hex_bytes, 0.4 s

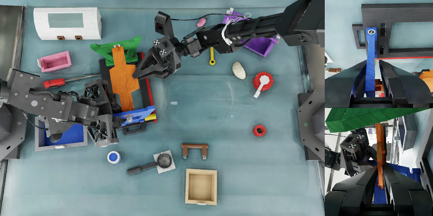R -62 684 274, -87 0 -50, 2 100 -5, 5. L -107 703 165, 38 91 13, -22 -5 97, 13. Camera 783, 0 97 26, 100 0 0

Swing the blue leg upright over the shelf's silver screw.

7FB80181580282D807FFF7FB7FF7F88298147F4CF1
